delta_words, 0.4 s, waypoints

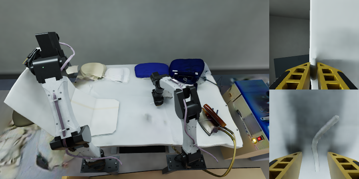R 150 874 498, 0 100 -1, 17 0 -99, 41. L -419 408 399, -88 36 29, 38 92 1, 8. Camera 887, -1 83 56, 100 1 0

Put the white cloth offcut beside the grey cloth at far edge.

R right 3 down 7 near 6 tipnear 1 tipright 1 close 2 L right 0 tipright 1 close 8
